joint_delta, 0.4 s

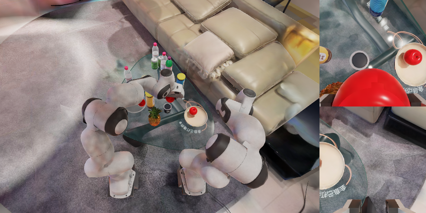R joints -9 -23 -31 -153 -16 132 47, 301 -504 263, 0 0 -100, -51 -86 0, 26. L joints 9 13 -46 -121 7 136 16, 467 -108 266, 4 -13 -99, -22 -97 12, 67. Camera -192 -14 1268, 51 -1 -86, -3 -100 0

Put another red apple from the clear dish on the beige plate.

R500500500500500500500499 L415580526546583505414495
